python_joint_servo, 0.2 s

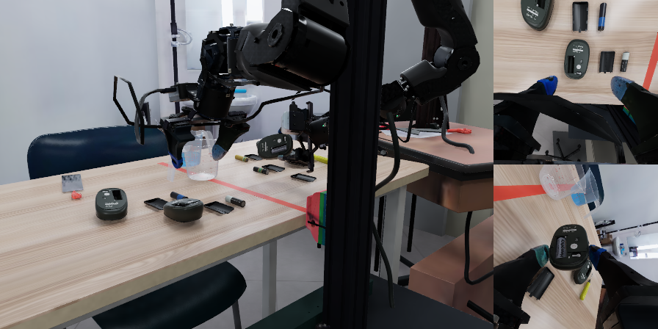R joints -15 27 -37 84 -41 -26 -17, 268 -111 89, 92 12 -37, 38 -40 83, 57. L joints 27 -25 5 121 -20 18 65, 189 188 113, 40 1 -92, 3 -100 0, 79. Camera -405 620 289, 71 -66 -24, -68 -73 0
right.servo_j([-0.257, 0.465, -0.646, 1.462, -0.722, -0.452, -0.303])
right.gripper.move(0.057)
left.servo_j([0.463, -0.439, 0.086, 2.117, -0.354, 0.310, 1.141])
left.gripper.move(0.079)

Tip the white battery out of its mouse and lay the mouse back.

right.servo_j([-0.198, 0.422, -0.706, 1.424, -0.903, -0.402, -0.424])
right.gripper.move(0.016)
